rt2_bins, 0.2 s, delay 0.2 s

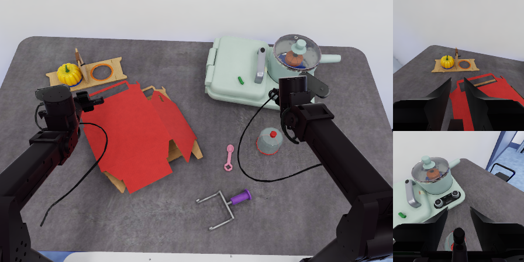R 457 -336 167, 60 -48 -64, -66 -75 -5, 52. L 499 320 156, 89 16 -43, 21 -98 7, 27. Camera 0 2 850, 48 -4 -88, -2 -100 3

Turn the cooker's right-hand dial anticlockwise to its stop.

0 140 127 126 132 135 118 103 141 130 128 130 132 131 181
